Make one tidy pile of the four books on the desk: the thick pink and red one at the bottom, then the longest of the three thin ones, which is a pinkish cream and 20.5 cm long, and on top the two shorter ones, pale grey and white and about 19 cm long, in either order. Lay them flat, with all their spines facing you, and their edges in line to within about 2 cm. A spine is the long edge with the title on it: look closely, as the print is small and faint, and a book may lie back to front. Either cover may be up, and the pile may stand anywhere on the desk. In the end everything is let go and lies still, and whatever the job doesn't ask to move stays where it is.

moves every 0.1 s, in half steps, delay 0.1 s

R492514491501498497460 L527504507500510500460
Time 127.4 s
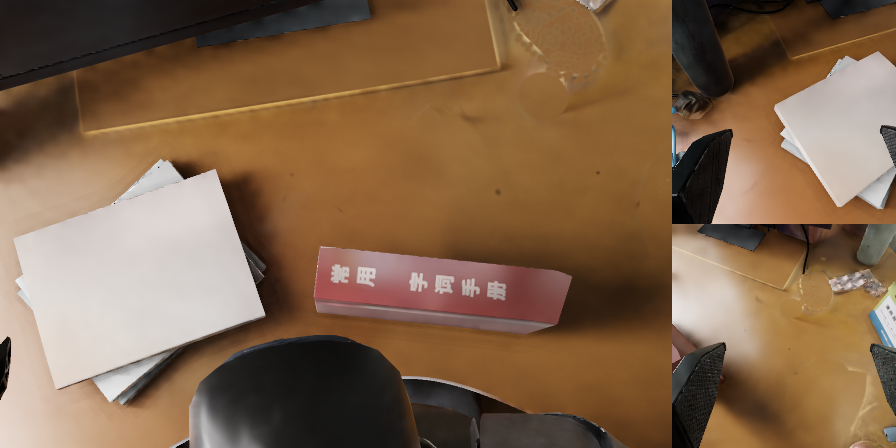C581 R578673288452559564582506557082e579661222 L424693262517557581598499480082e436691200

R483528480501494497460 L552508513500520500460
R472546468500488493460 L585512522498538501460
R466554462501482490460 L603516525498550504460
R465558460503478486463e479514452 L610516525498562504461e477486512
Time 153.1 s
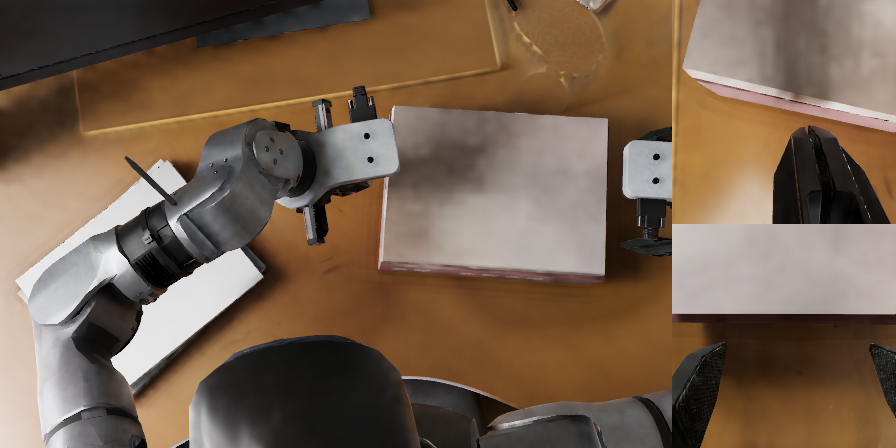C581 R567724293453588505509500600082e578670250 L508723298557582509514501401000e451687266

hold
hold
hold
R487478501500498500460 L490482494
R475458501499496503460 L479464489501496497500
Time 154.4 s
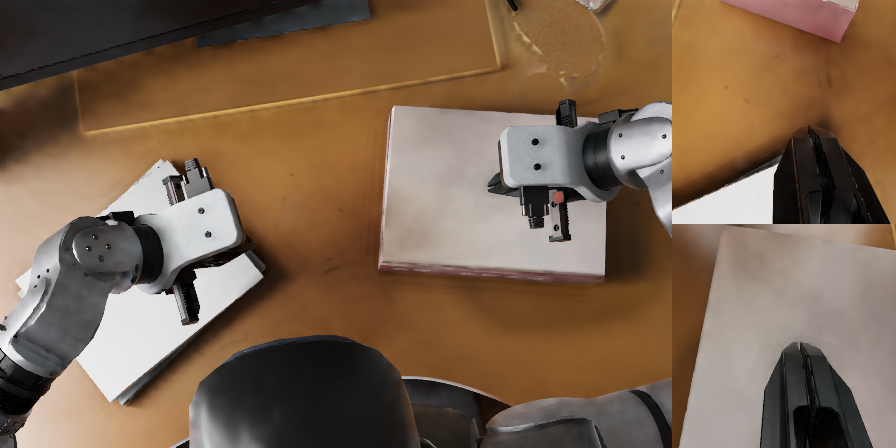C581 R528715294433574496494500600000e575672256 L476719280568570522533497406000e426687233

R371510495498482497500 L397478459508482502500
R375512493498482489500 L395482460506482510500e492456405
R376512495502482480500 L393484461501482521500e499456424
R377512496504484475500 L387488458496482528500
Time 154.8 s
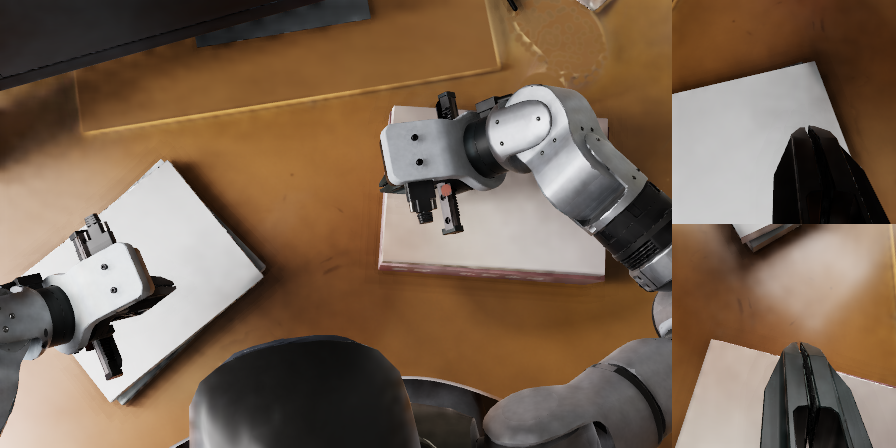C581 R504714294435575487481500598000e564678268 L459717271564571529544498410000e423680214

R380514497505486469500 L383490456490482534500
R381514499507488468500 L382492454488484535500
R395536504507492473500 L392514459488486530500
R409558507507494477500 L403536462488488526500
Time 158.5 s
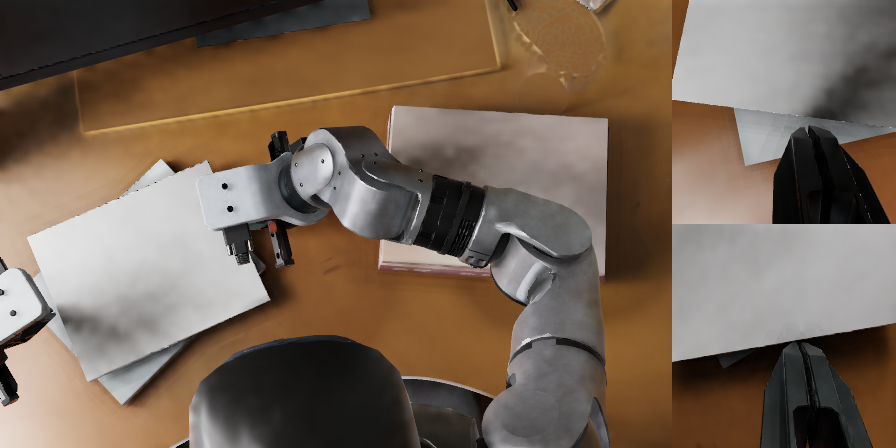C581 R478731287445583489480500598000e543690275 L432728271546583532553503415000e423681214

R496464426497504530500 L544504555500520481500
R489462434502504531500 L550510549498522480500
R481464444504508530500 L557512545497522479500
R475464450507508531500 L562512542495524480500
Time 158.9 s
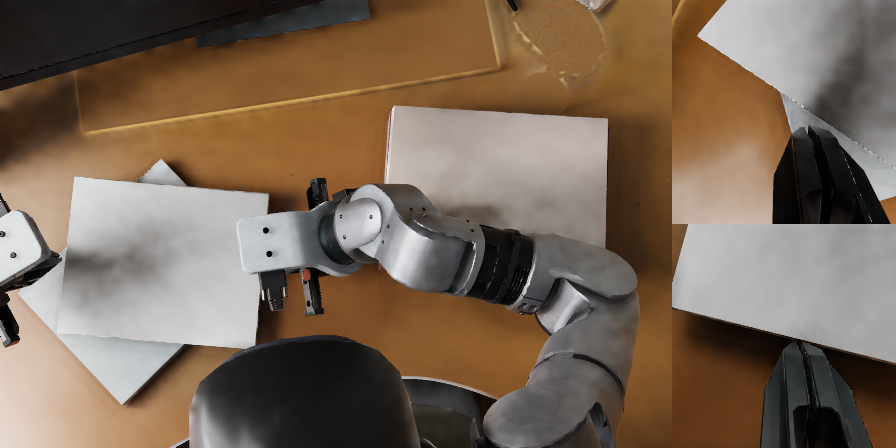C581 R483731276439579492488501599000e551695266 L435728284552580532548503413000e423685226

R464468454507510531500 L564514537495526480500
R455470459509512532500 L566516533495528480500
R450474474512512528500 L561520520495526480500
R451476485514510524500 L556520508494526482500e515506545
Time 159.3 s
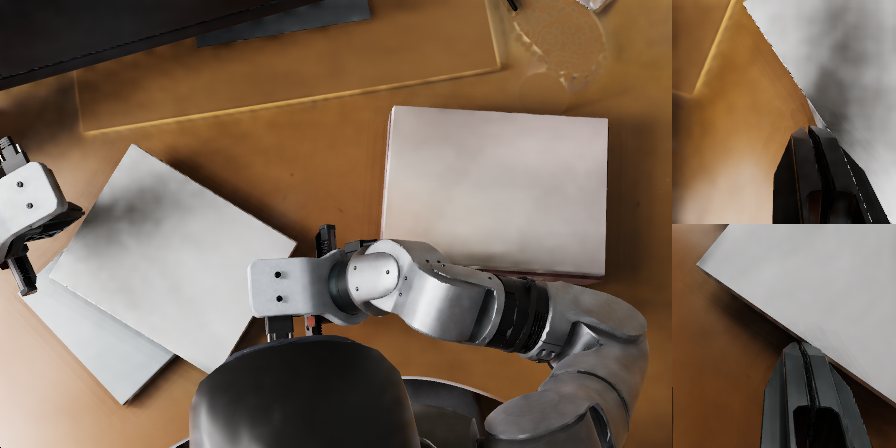C581 R481731267432573495495502600000e553700259 L440729294558575531543503410000e426688236

R463486496513506518500 L544524492493522488500e509500527
R473494502511504514500 L537524485491518489500
R483500499506502510500 L526516485495512491500
R491504493501500506500 L518506492497510495500
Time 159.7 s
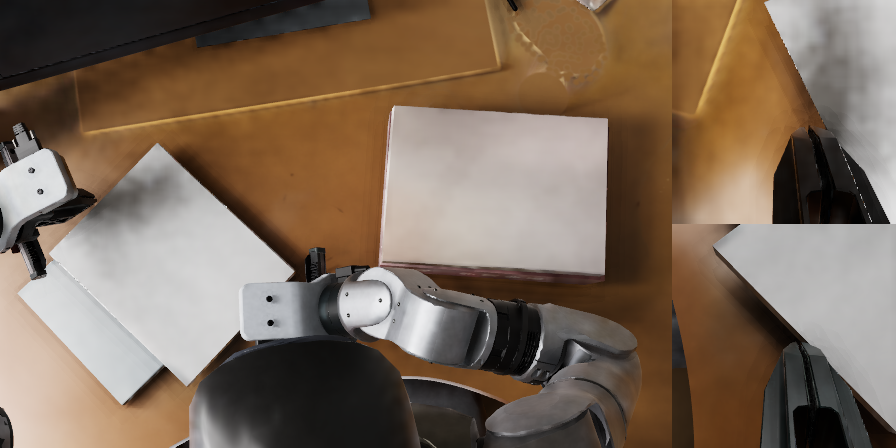C581 R479732264430571496496501600000e552701255 L441732296560574529541503409000e427688241

R506500483 L505500501496508498500
R518496471499500503500 L494496513496506498500
R514494473 L496498509496506498500
R505496474494496501500 L498498508
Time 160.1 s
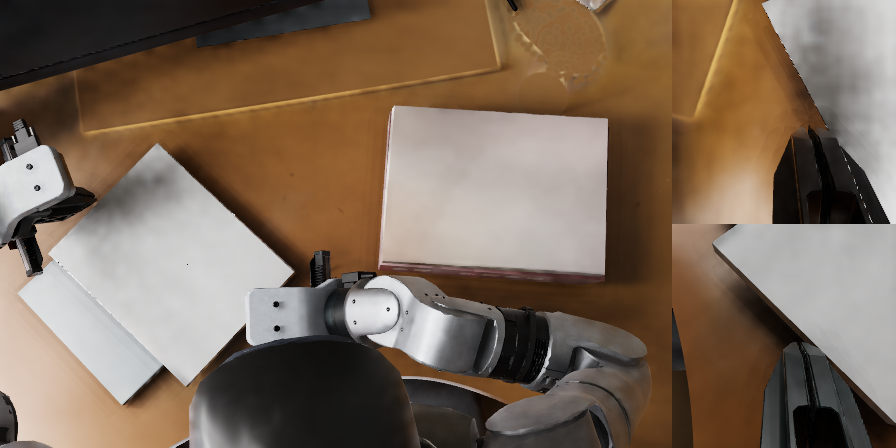C581 R480731263428570499497498600000e554701254 L440732297562574526538500408000e428687243

R500502481494498501500 L505496504
R500502481494498501500 L507494508
R499502482494498501500 L507494508
R499502482494498501500 L509494507
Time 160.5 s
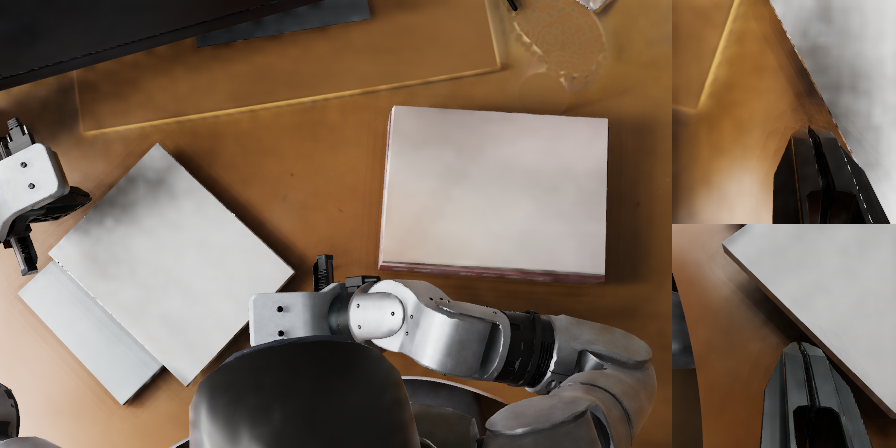C581 R480731263428570499497498600000e555701253 L439732297562574526538500408000e428687244

R498502485 L508496505
R499500487 L505496504
R499500491 L502498503
R500500496
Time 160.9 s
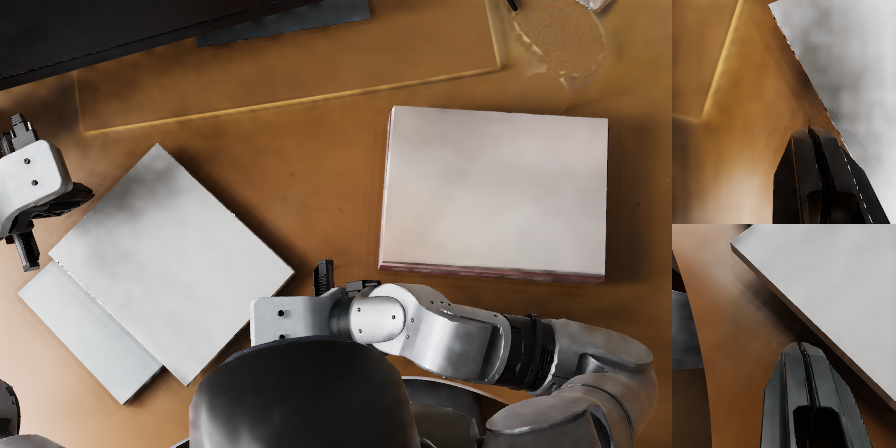C581 R480731262428569498497500600000e555701252 L440732297562574525537501407000e428687245

hold
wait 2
R499488503499498498500 L501486497500498500500
R500476507501496497500 L502474492499496503500
R497466527500492496500 L502464476499490505500
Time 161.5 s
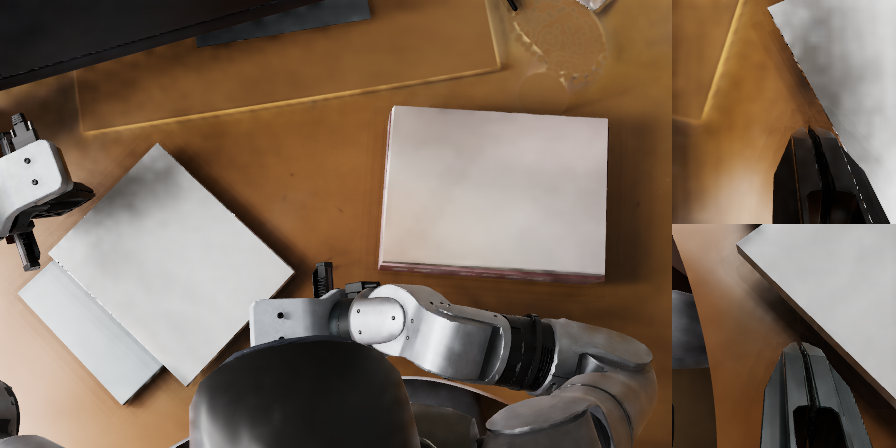C581 R480730261429570496495501600000e554701255 L441730296562574525537500407000e427686242

R494462545501490495500 L503458466498484508500
R492474570499486491500 L510466443497478514500
R494488585500482488500 L515472431498474515500
R492496605500478488500 L516480414495468519500
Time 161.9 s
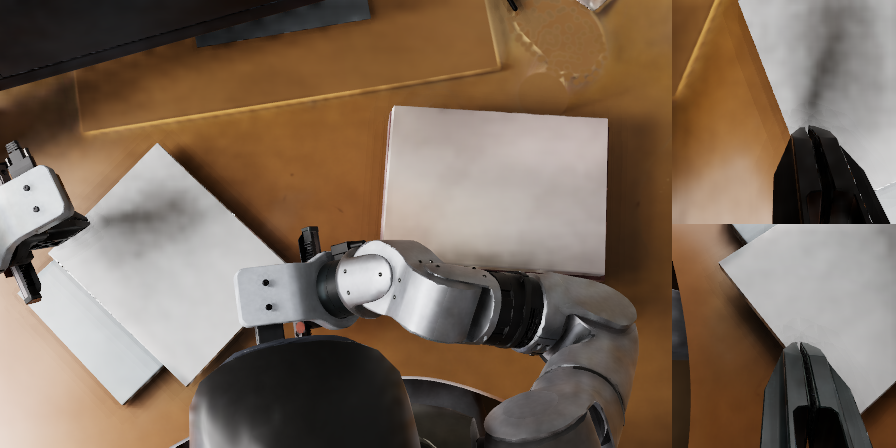C581 R478725271432573489484500599000e550696265 L441727284553580527548498412000e422681228

R491500617502476487500 L518478413495464519500
R489504611502478487500 L517480418495468519500
R492506605503482489500 L512480430499474517500e507458429
R496510584503490493500 L504486451502484515500e511472447
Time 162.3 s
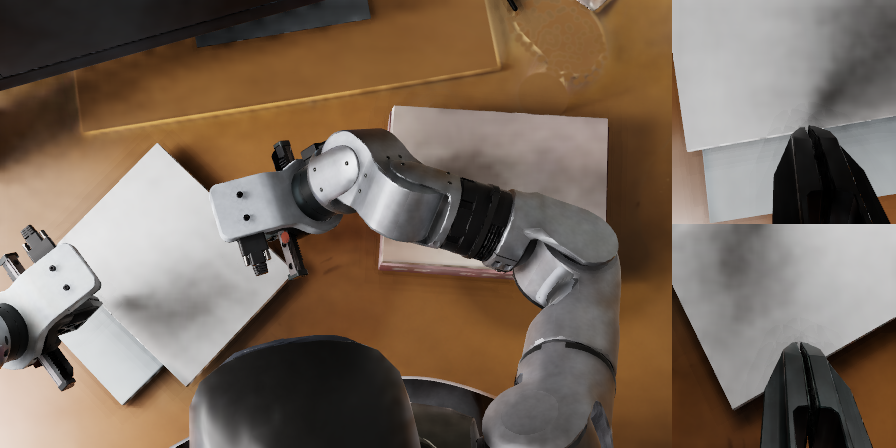C581 R476725287440577478469502595000e544688276 L445726267540587530565497424000e421674213

R499512566505496497500 L499494463503492510500
R499506542 L496496486506496506500
R498496529505502501500 L492500495503498505500
R498490520 L492498502503500505500
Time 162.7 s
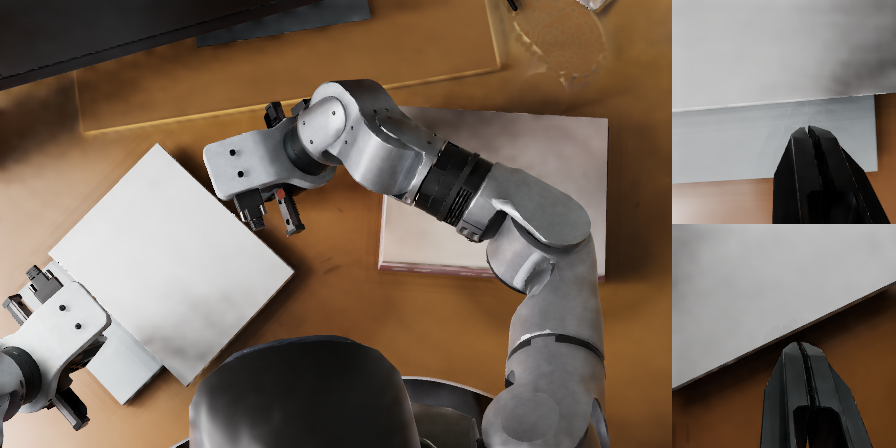C581 R476728294442578477467503594000e539686279 L446725262536587532567500426000e423672207

R497488518505502501500 L492502498
R496486516505502501500 L493504497
R496486516505502501500 L493504497
R497488514 L493502497
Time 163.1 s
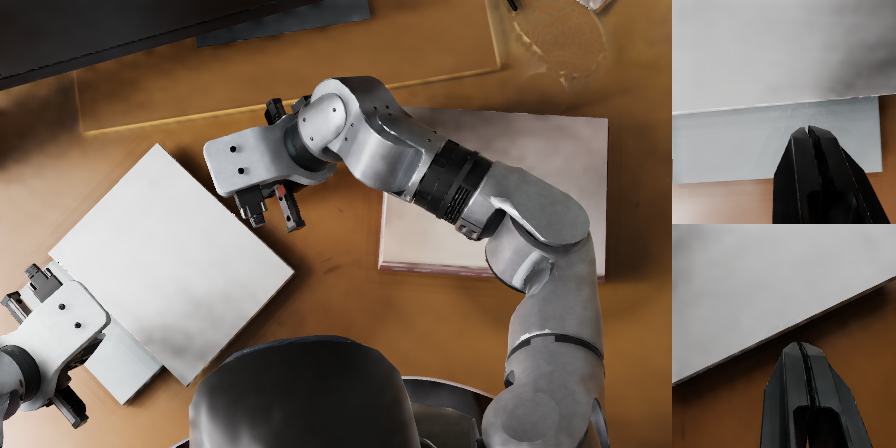C581 R476728294442578477466502594000e539686279 L445725263535587533567501426000e423672207

R498492508 L496502498
R499496505
hold
hold
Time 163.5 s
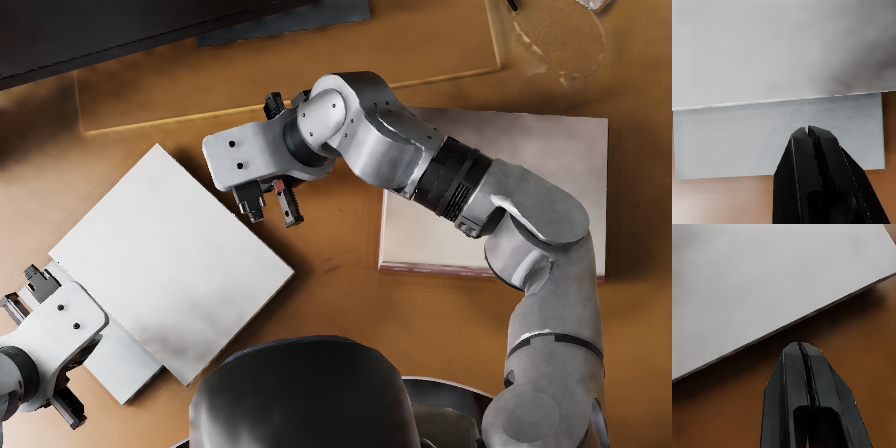C581 R476727296441578479467501594000e539685279 L445725262535588533567501426000e423672207

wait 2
R499514503 L500518500
R499530505 L498534501
R499534503 L500536500
R502534496 L503532498
R497522488 L509518504
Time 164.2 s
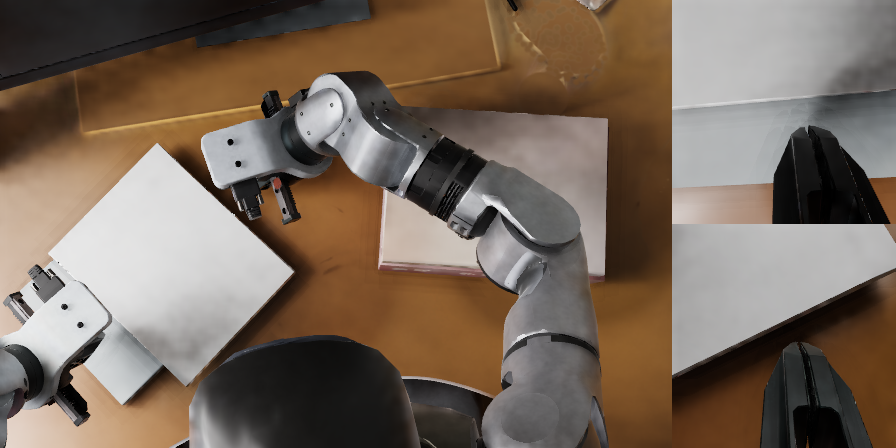C581 R475730297441578479468500595000e537686279 L445730263534588533567501426000e423674208

R490514480 L516508511
R488510477 L517504513
R487508475 L520504509
R481502467495492503500 L521498508500502496500
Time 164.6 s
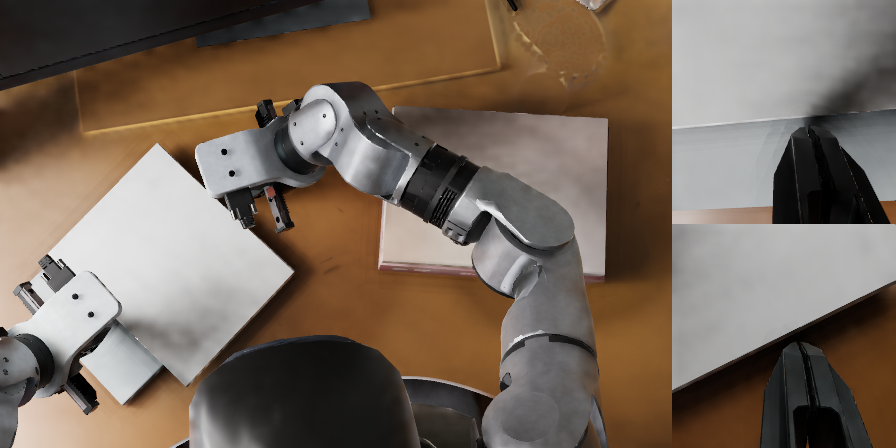C581 R473731295441578480468500595000e537687278 L446731266533588533568503426000e422676210

R474498457491486508500 L526488512507504491500
R472490454489484509500 L527480514511506491500
R468484449490484511500 L529474518513508490500
R478478443490486511500 L521470524513514487500
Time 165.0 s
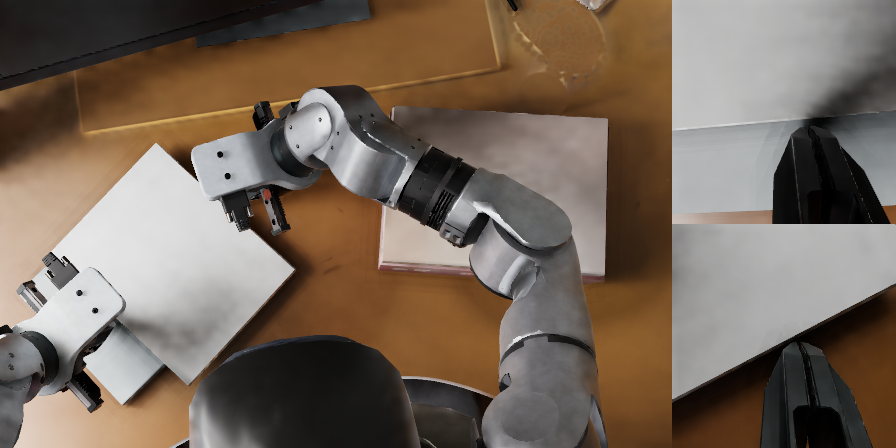C581 R473732295441578481469500595000e537688278 L446731265533589532568501427000e422676212

R486472441492488510500 L515466533513522487500
R497470428493494511500 L506466553516536484500
R502470417494498513500 L501470564516544484500
R499472405493502516500 L507482566512550481500
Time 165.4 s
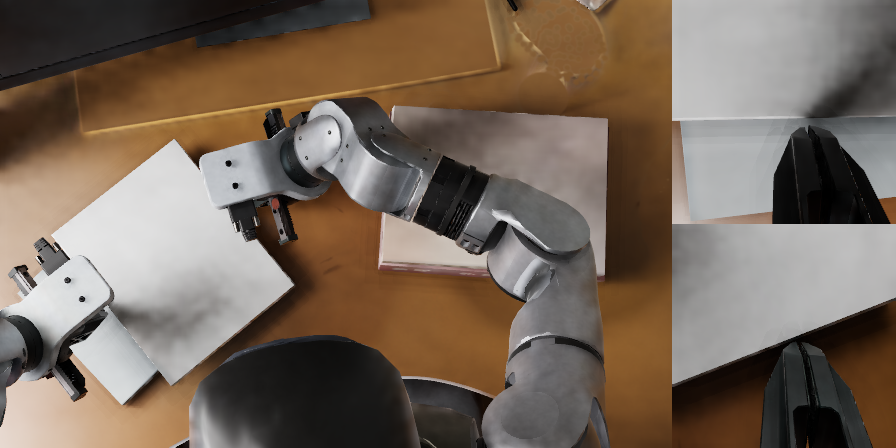C581 R478731291442580486474499597000e542689276 L443729272540587530559501419000e421676217

R488468405496504521500 L518494557506554483500
R473468411500508523500 L531504552500556484500
R464466424505512525500 L542510543494558485500
R452466438509518527500 L548514534489558490500
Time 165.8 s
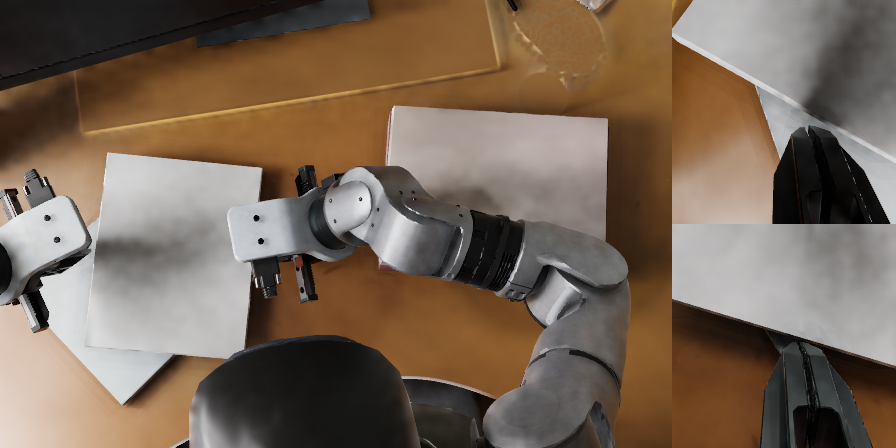C581 R481731278440579489485502599000e547695268 L442727286548584523537504407000e422680231

R444466449512524528500 L551518528487558494500
R445472470514524527500 L552520513486550497500
R453480488515524521500 L545524501486542499500
R492520479499512503500 L503522510495514508500
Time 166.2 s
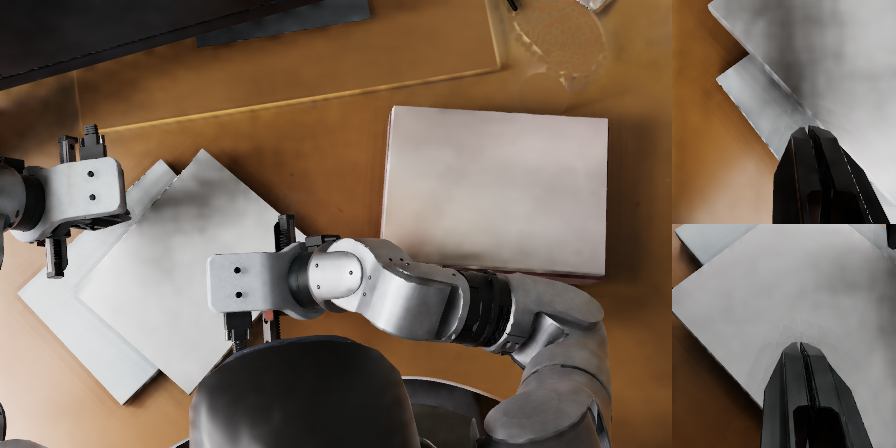C581 R472726272428569504499494600000e545701261 L450731291555584502508497400000e427684244

R500528477496502498500 L494516510500504504500e502488520
R507530468492494495500 L488506512505498504500e493482509
R512532461486492492500 L481502516506494506500
R522522450487492494500 L471496526506492506500
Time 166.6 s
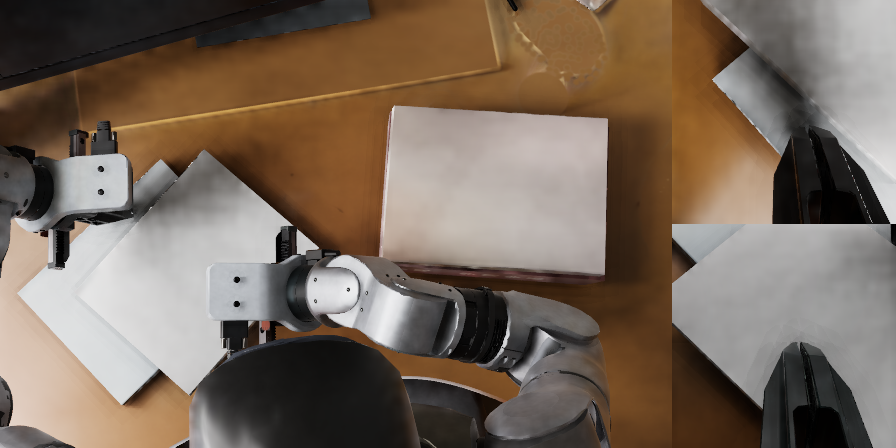C581 R472730270429570504501495600000e545703258 L450732293553585501505499400000e428683248

R528514441487494494500 L463490536506492506500
R526512445489494493500 L473492525502494503500
R516512460490494494500 L491492512
R509512472492496495500 L500492507
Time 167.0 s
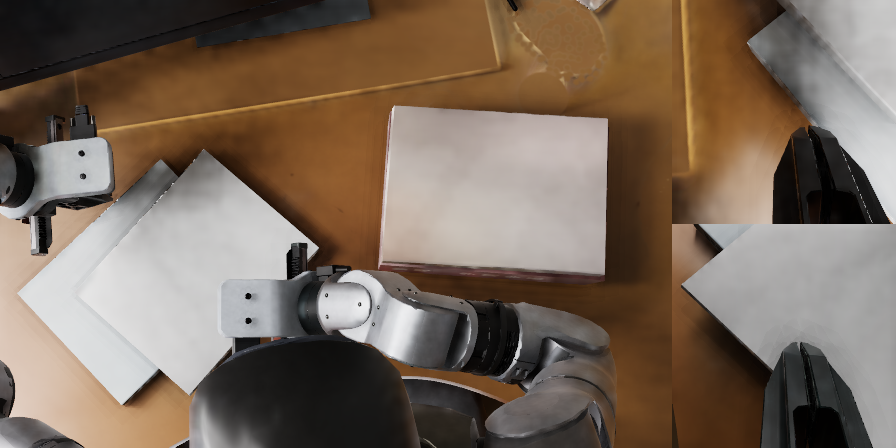C581 R474730266429571502500497600000e547703256 L445732296550586505510500401000e428682250

R505512474492496498500 L502490508
R505512474492496495500 L502490508
R505512474492496498500 L503490510
R507512477492496495500 L504492507
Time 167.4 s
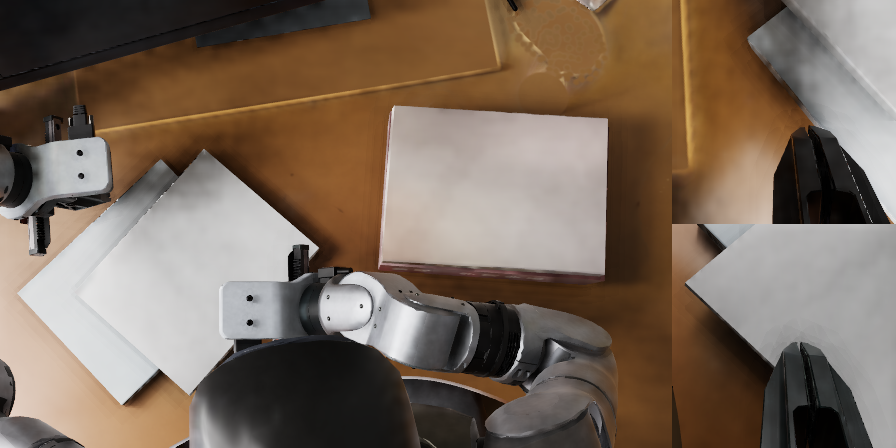C581 R475730266430571502500497600000e547703256 L445731296550586505510500401000e428682250

R503508482493496497500 L503496505
R502504492
hold
hold
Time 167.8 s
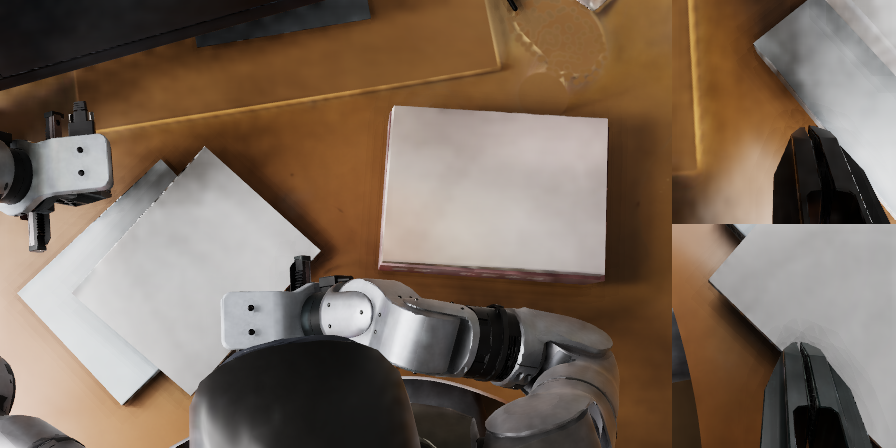C581 R475731263431572498498500600000e548703255 L445731297550586506510501400000e428682251

hold
R498494501 L500494500500500500540
R498488501 L500488500500500500540
R499478503 L500480500500500500540
R499472503 L496474500501500502540
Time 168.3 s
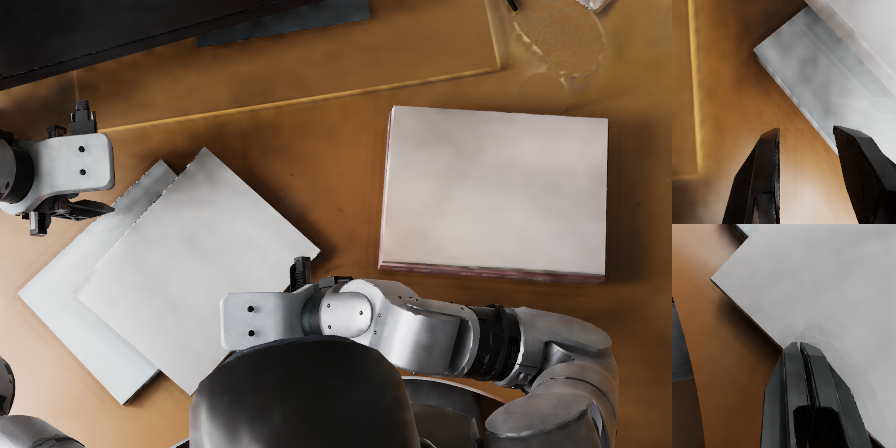C581 R476730263431573498497501600000e547703256 L445730297551586505509500400042e428681250

R500472512 L498472492503492501540
R502470522502498503500 L499474482502486499526
R502472538503494505500 L504480467502470499510e463468441
R504476546502492503500 L507482461502458499500e463464429
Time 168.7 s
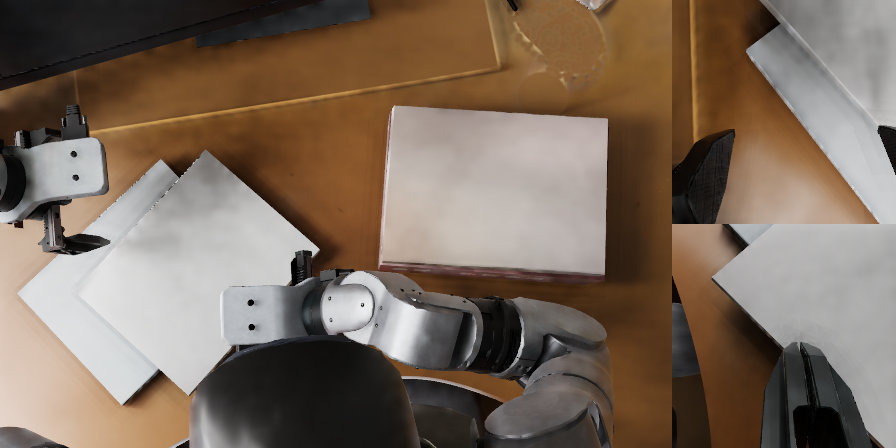C581 R477727264432573495495502600000e547702259 L445726294550586510517501401081e424678244

R505484551502490503500 L511490452499446498500
R504488549502490503500 L518494457501442497500
R505490551504490502500 L512488465506438499500
R503488552504488502500 L507488465506438499500
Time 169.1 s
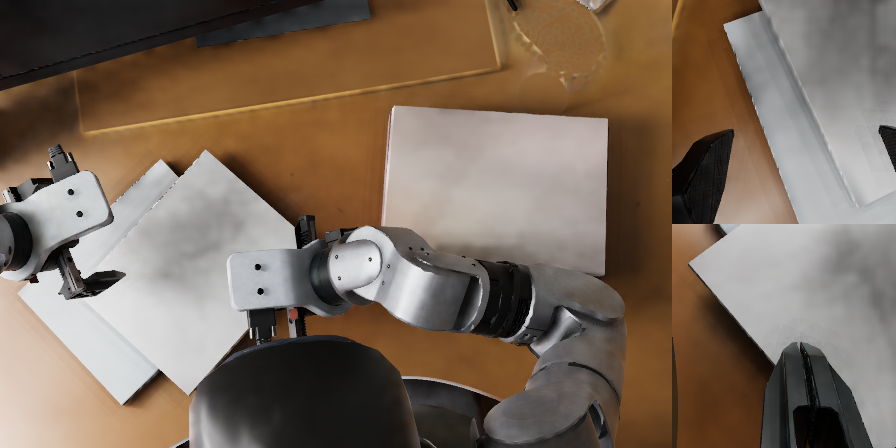C581 R479726271433574490488502599000e549697265 L446726284544586524549499413081e420672231

R505490560505486497500 L508488458507440496500
R508490565506482494500 L507486454510440497500
R511492573506478487500 L510484446515458494500
R515494580508476482500 L516476449522474489500e516468414
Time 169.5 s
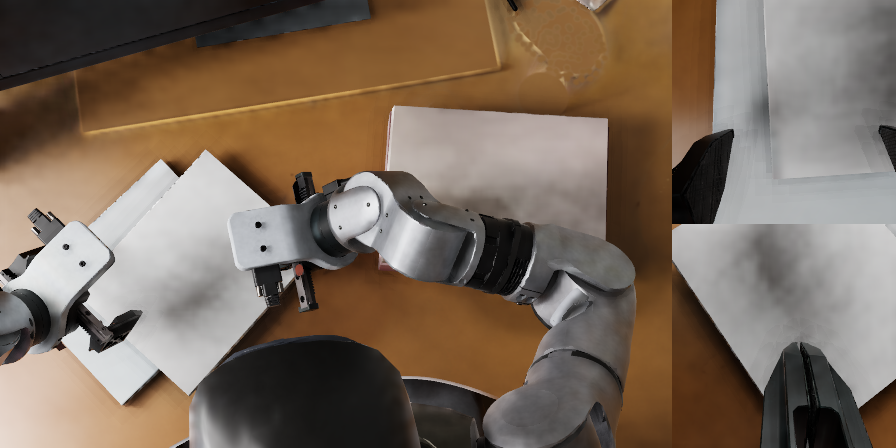C581 R480725280438577483476502597000e548690272 L447728270534587536577497436081e420666218

R515496589512478477500 L517468458534500487500e527500396
R521498594516480472500 L509468460540516488500
R517504583515486477500 L499486454530522499500
R514508571513490483500 L502502452521516499500
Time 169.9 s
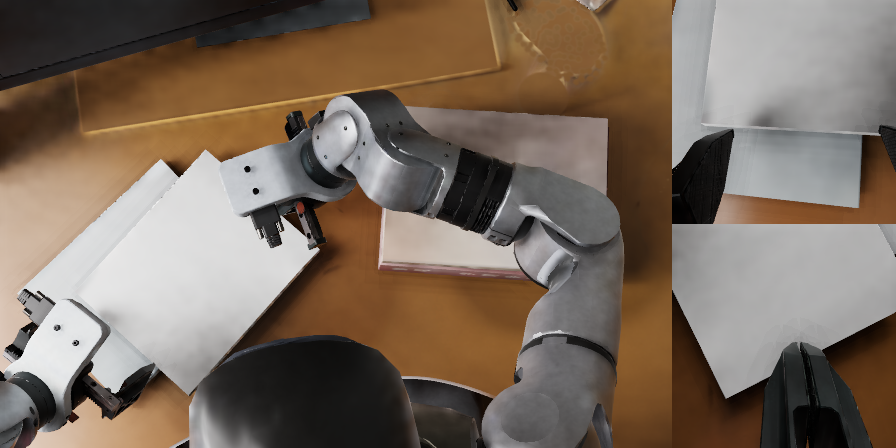C581 R483726293454586479464503593000e543683280 L449725260542576549577499436081e424664203

R507504547509496492500 L501508467508508502500
R501494532508498498500 L502508476
R495488519508500502500 L502506485
R492484518509500504500 L502506487
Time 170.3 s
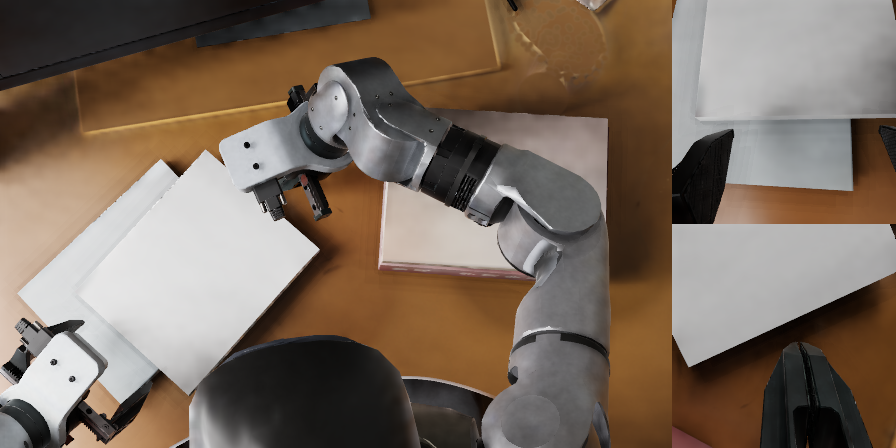C581 R485729297459589479462505592000e540681281 L449725258543573553575503434081e427664197

R491484517509500504500 L502506487
R494484517507500503500 L502506487
R493486516507500503500 L501504490
R495490512 L501502495
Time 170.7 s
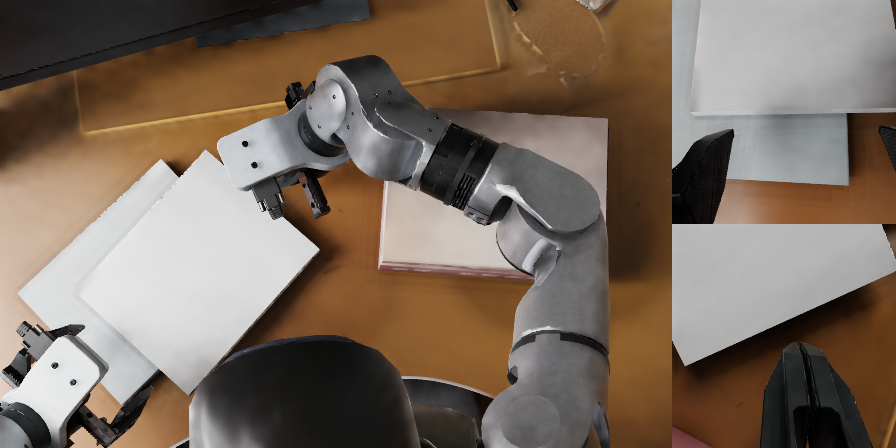C581 R485727298458589481462502592000e540681282 L449726257543574552575503433081e427664197

R496494505
R497496502
hold
hold
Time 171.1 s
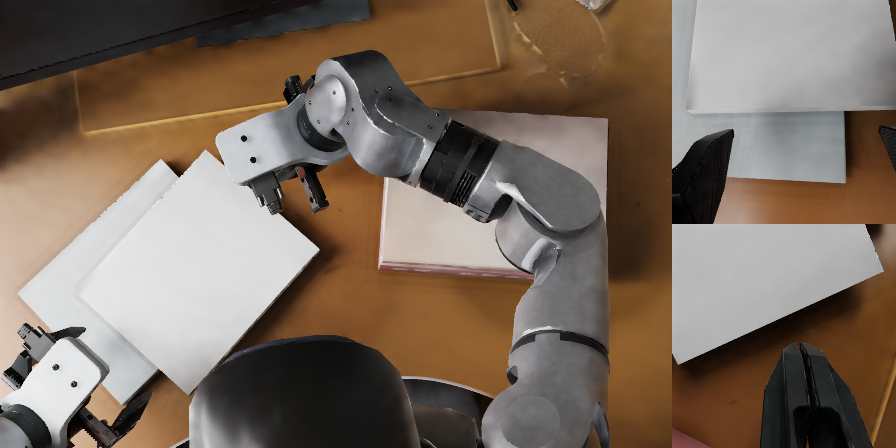C581 R484727299458589482462501592000e540680282 L449726257543574551575502433081e427665196

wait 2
Le512524486
Le527546470
Le538562466
L498502497e540564474
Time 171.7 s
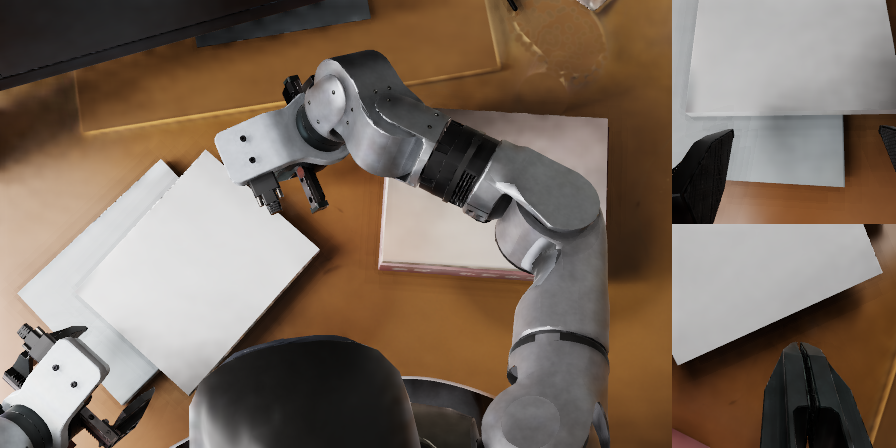C581 R484727299458589482461501592000e540680282 L450726257544574552575502433081e430669194

Le535554481
hold
hold
L502500503
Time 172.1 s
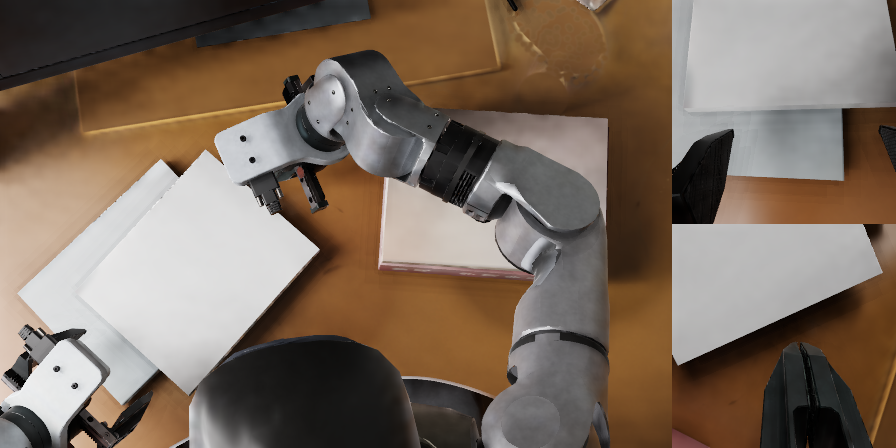C581 R484727299458589482461501592000e540680282 L449726256543575550574502433081e434675191

L502498503
hold
hold
hold
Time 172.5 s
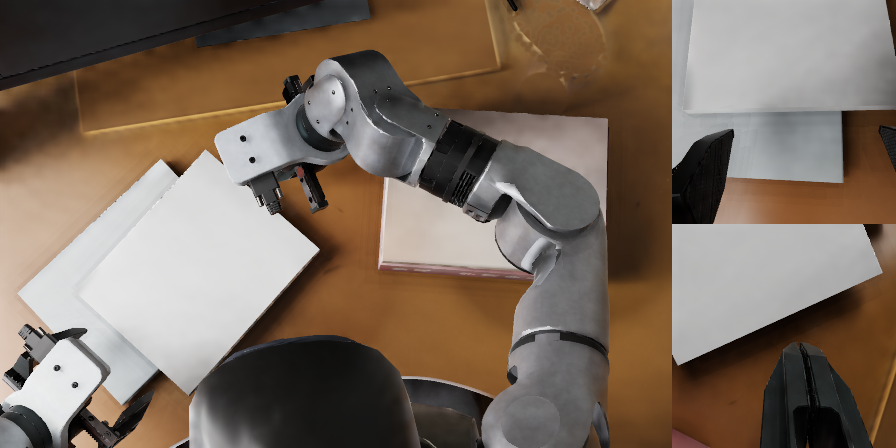C581 R484727299458589482461501592000e540680282 L449726256544574551574502433081e435676191

hold
hold
hold
R503516498 L495516503
R504534495 L491532505
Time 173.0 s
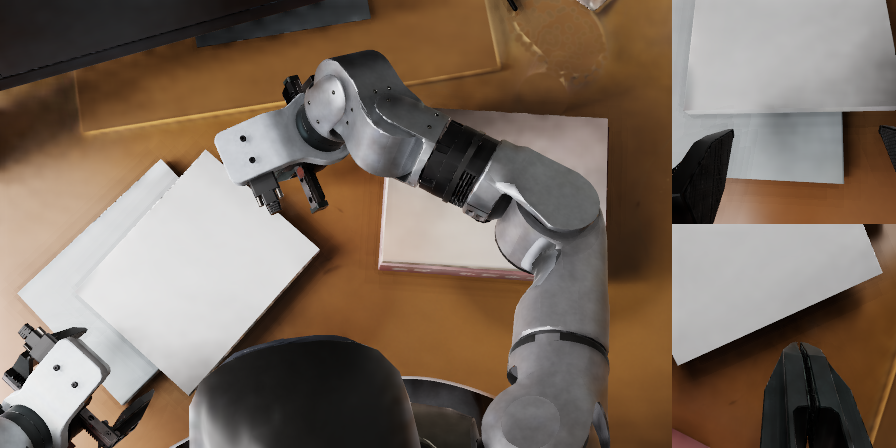C581 R484727299457589482461500592000e540681282 L449726257543574551574503433081e435677191

R503540493 L494538501
R504536495 L498534497
R497522490 L508520502
R493514484 L513510511
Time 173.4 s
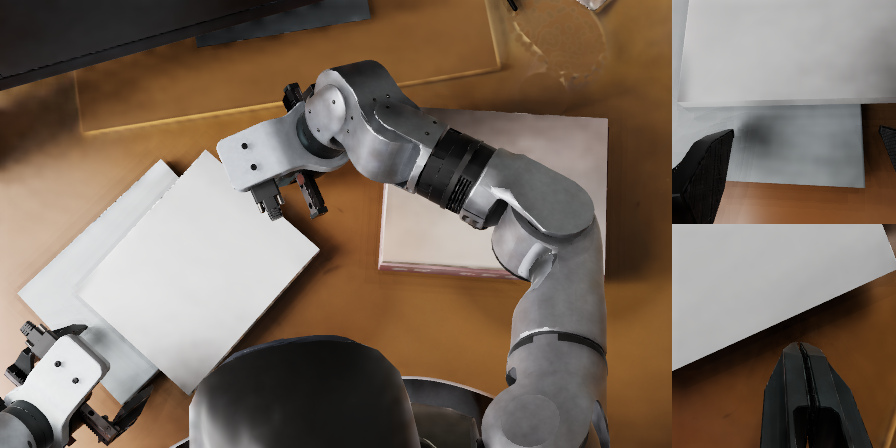C581 R484732298457588482461499592000e539683281 L449731258544574551574503433081e435680193

R489510478 L518504515
R488508477 L518502515
R483506468494492501500 L519496512502502496500
R477502458488486507500 L520486514508504493500
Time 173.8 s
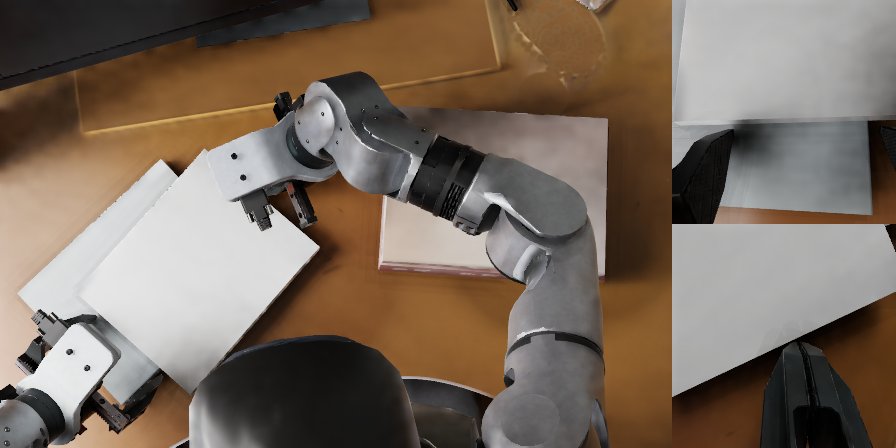C581 R482732297457589484462499593000e538683280 L450732260543575551575502434081e434682194

R475496454486484508500 L523480515509506492500
R471492452486484508500 L524474516512506493500
R475478454488486507500 L523460515512506493500
R477464458488486507500 L522448513512506493500
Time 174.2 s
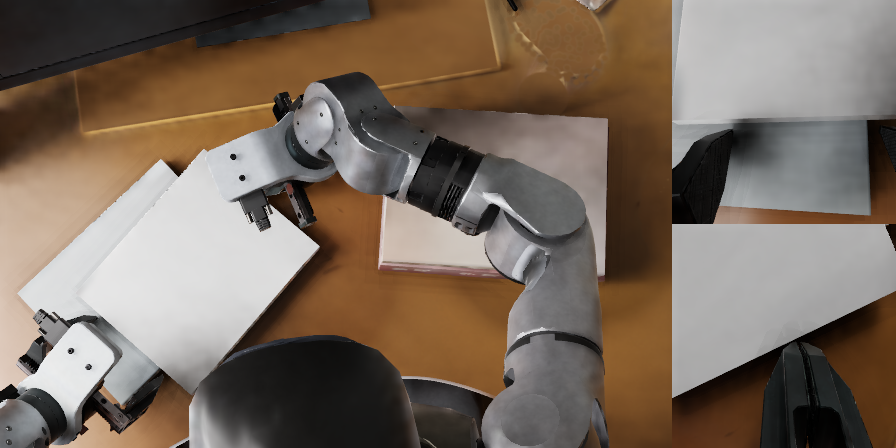C581 R482732296457589483462499593000e539683281 L450731259543575550575501434081e434681194

R484444458488490507500 L519430517510512494500
R491434457488494507500 L518422519511516496500
R504440463490500506500 L520430518510518497500
R510450471491502505500 L522444517507516496500
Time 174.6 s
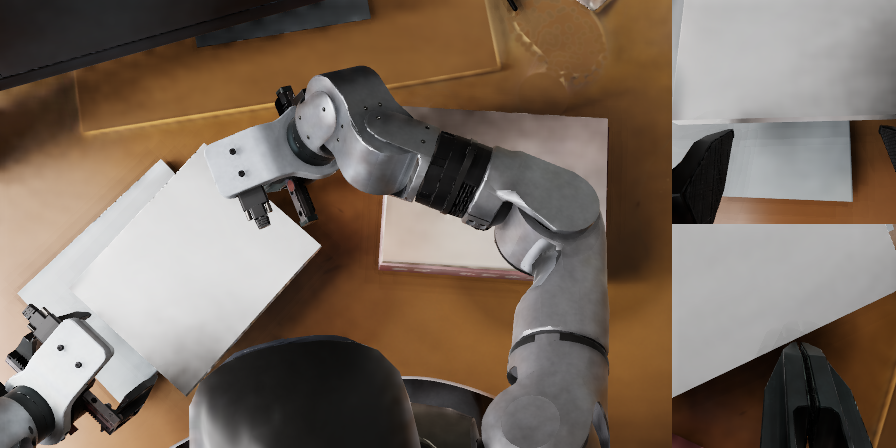C581 R483723296457589485465499594000e541680282 L451722260545575549573501431081e432678195

R504470472491498505500 L520462514507512496500
R494484474491494505500 L516476511507508496500
R486492473491492505500 L514486508507506496500e493492504
R486494473491490505500 L514488508507506496500
